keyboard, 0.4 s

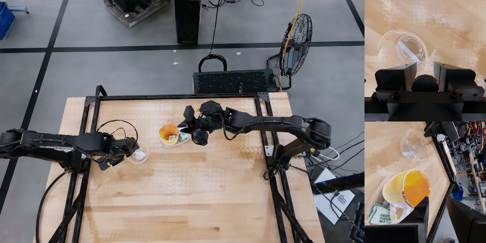R -11 811 328, -86 51 6, -45 -80 40, 21. L -262 915 232, 17 98 10, -84 20 -50, 25. Camera 996, -1 91 40, 100 1 0

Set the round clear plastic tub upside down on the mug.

R> d2 r48 s4 i17 j5
